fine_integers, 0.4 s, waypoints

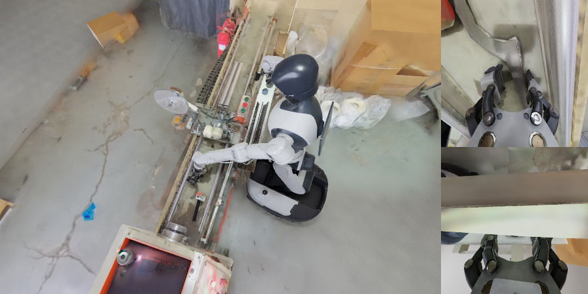R 280 -621 108, -27 -3 -96, 12 -99 0, 71. L 474 444 15, 5 33 -94, 99 -15 0, 43. Camera 78 818 1655, 19 -39 -90, -90 -44 0
28006,-62075,10787,30877,1912,-4360,7139,47409,44354,1466,-21987,-18834,-3828,4286

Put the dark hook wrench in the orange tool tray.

27998,-62078,10786,30876,1929,-4363,3050,45214,43952,1304,-20829,-19949,-3517,4266
